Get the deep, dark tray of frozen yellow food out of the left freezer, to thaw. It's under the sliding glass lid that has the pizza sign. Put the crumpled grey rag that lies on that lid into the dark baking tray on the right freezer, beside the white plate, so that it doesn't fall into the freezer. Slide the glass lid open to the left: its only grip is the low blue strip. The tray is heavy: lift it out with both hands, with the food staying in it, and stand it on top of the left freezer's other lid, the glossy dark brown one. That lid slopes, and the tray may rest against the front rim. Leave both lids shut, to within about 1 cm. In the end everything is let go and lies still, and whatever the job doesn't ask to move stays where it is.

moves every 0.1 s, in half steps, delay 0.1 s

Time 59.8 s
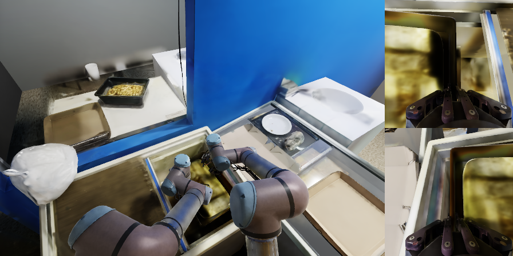C543 R544754414520598496415516450013 L489761381501600493413497451014

L502496500
hold
hold
hold
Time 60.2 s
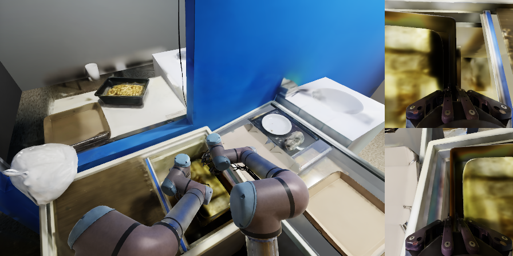C543 R544754414520598497415516450013 L489760381501600494413498451014

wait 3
R498482498502500502490 L498478500501500504490
R499460496503500507490 L498452500503500507490
R497426493506502511490 L494412497506502513490
R498400489509502518490 L492378497507502517490
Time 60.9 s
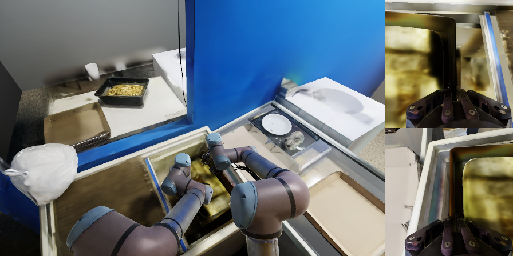C543 R544752414520598497415516451013 L489758381500600494413497451014

R487384482510502522490 L482354489510502522490
R476374472512502524490 L470340483512502524490
R447382452510502522490 L442350462510502522490
R422392436509502518490 L418366443509502518490
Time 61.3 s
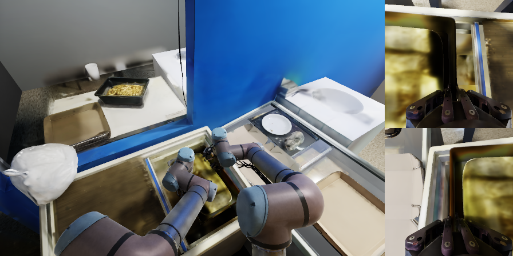C543 R543739413512599501413511452013 L487742380492600498413492451014

R392422417506502513490 L389404422508502514490
R370448403505500509490 L368436406505500509490
R354472392503500505490 L353464396503500505490
R347488387 L346484391
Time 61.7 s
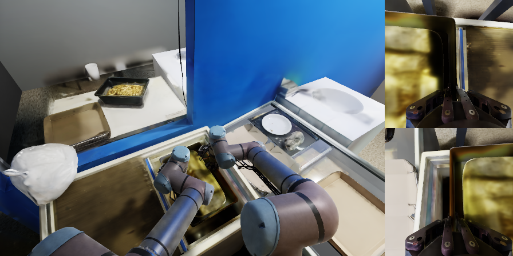C543 R532728404506600505412507453013 L476729371486599502413488451014

R343498384 L340494390
R341502384 L341500388
R341504384 L341502388502500502490
R341506384502500502490 L341502388
